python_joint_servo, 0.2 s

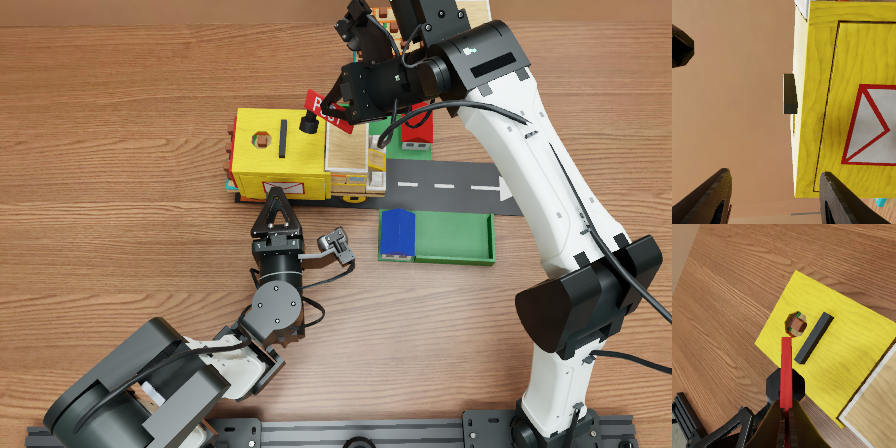R joints 25 117 123 -64 -36 11, 406 37 278, 16 71 -69, 45 -67 -59, 4. L joints -43 92 13 77 -46 89, 320 113 170, 100 5 -1, -1 0 -100, 46. Camera 18 44 908, 34 -2 -94, -3 -100 1
right.servo_j([0.428, 2.049, 2.138, -1.116, -0.623, 0.197])
right.gripper.move(0.004)
left.servo_j([-0.745, 1.604, 0.228, 1.352, -0.801, 1.555])
left.gripper.move(0.046)

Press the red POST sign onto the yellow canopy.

right.servo_j([0.455, 2.119, 2.184, -1.065, -0.659, -0.043])
right.gripper.move(0.000)
